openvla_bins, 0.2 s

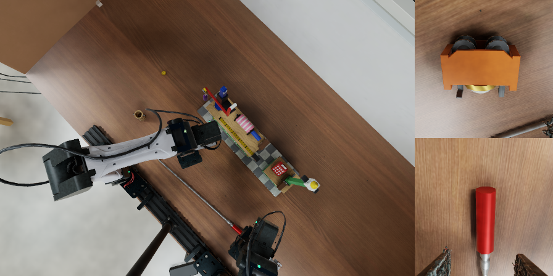R 118 324 805, 1 10 99, -67 74 -7, 39. L -71 34 826, -5 13 99, 36 93 -11, 83. Camera 911, -1 -11 -99

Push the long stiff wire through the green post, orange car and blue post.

129 127 129 129 128 128 109 127 128 130 128 128 128 231
